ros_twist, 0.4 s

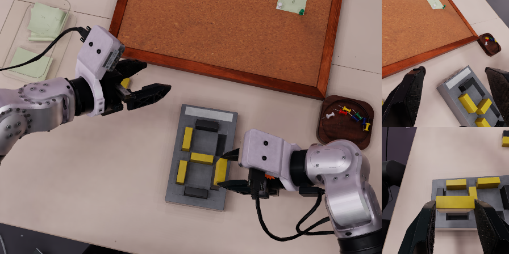R 265 -62 120, -14 82 -56, 99 8 -13, 35. L 371 75 146, 57 -67 -48, -52 -74 42, 61. Camera 143 -37 844, 23 5 -97, 23 -97 0

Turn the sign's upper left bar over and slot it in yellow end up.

right_twist: {linear: {x: 0.000, y: 0.000, z: -0.023}, angular: {x: -0.01, y: 0.00, z: 0.00}}
right_gripper: {position: 0.025}
left_twist: {linear: {x: 0.026, y: 0.009, z: -0.013}, angular: {x: 0.24, y: 0.14, z: 0.10}}
left_gripper: {position: 0.061}
